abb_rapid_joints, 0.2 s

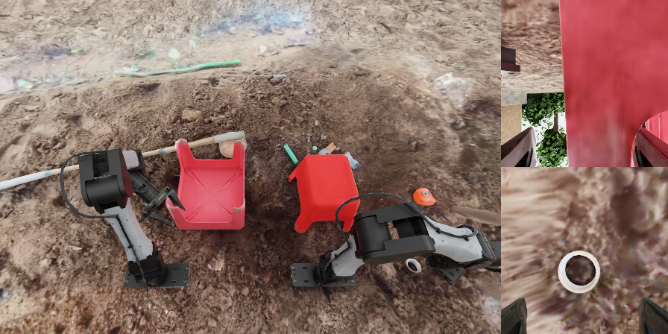R joints -90 90 62 -50 -10 -38, 27 -578 474, 17 -20 -96, -78 -63 0, 74. L joints 17 115 63 -93 34 -21, 175 220 472, -49 -72 -48, 82 -57 1, 65. Camera -170 -36 1296, 55 0 -84, 0 -100 0
T_ROB_R: MoveAbsJ [-90.2,90.0,61.7,-49.8,-9.8,-38.3], vmax, fine, tool0;
T_ROB_R: g_MoveTo 73.9;
T_ROB_L: MoveAbsJ [16.6,114.8,63.2,-93.1,33.5,-20.6], vmax, fine, tool0;
T_ROB_L: g_MoveTo 64.6;

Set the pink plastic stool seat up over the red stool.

T_ROB_R: g_MoveTo 74.1;
T_ROB_L: MoveAbsJ [14.4,116.6,61.9,-93.1,34.4,-18.2], vmax, fine, tool0;
T_ROB_L: g_MoveTo 64.1;
